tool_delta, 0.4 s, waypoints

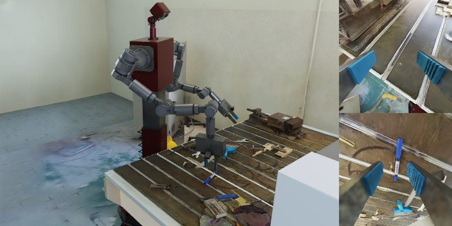R 211 782 1364, 7 100 7, -87 3 49, 42. L 482 806 2066, 69 69 -24, -35 2 -94, 74. Base. Camera 873, 0 34 94, 100 0 0

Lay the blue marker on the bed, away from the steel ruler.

R486509527498494506498 L500500500 B500500500
